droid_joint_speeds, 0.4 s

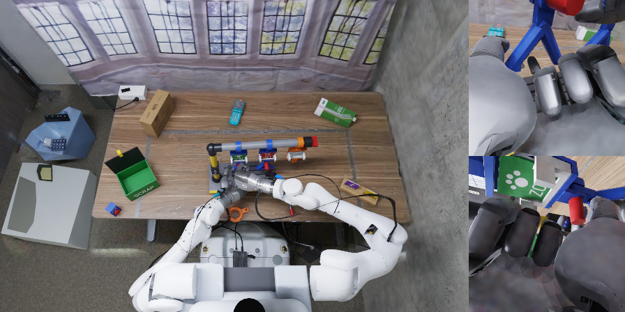R joints -26 -62 -56 -132 -112 21 1, 472 32 183, 87 17 -47, 5 -96 -26, 38, tips -55 -136 239, -53 -186 239, -21 -141 139, -5 -146 136, 10 -155 126. L joints 67 33 31 -122 -145 -21 25, 505 57 116, 97 -10 23, 5 -83 -55, 33, tips -46 142 228, -48 186 228, -19 148 133, 3 148 132, 18 157 122. Camera -38 34 1387, 43 1 -90, -1 -100 -2

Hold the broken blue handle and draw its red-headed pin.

[0.00, 0.00, 0.00, 0.00, 0.00, 0.00, 0.00, 0.61, 0.000, 0.000, 0.000, 0.000, 0.000, 0.000, 0.000, 0.000, 0.000, 0.000, 0.000, 0.000, 0.000, 0.000, 0.000, 0.00, 0.00, 0.00, 0.01, -0.01, 0.03, -0.02, 1.00, 0.012, 0.025, -0.011, 0.010, -0.027, -0.009, 0.000, 0.000, 0.000, 0.000, 0.000, 0.000, 0.000, 0.000, 0.000]
